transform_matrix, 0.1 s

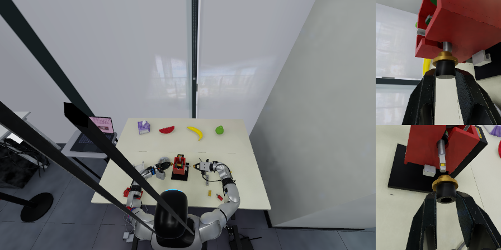R 351 -98 112, 27 84 -47, 92 -8 39, 19. L 367 92 113, 53 -81 -25, -37 4 -93, 19. Camera -76 -66 1005, 67 3 -74, 1 -100 -3
right matrix: -0.293 0.916 0.275 0.351 0.534 -0.082 0.842 -0.098 0.793 0.393 -0.465 0.112; gripper: 0.019
left matrix: -0.763 -0.373 0.528 0.367 -0.583 0.042 -0.811 0.092 0.280 -0.927 -0.249 0.113; gripper: 0.019

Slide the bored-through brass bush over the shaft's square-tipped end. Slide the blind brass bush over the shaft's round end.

right matrix: -0.291 0.916 0.276 0.351 0.535 -0.083 0.841 -0.098 0.793 0.392 -0.466 0.112; gripper: 0.000
left matrix: -0.759 -0.378 0.531 0.365 -0.587 0.042 -0.809 0.095 0.283 -0.925 -0.253 0.112; gripper: 0.000
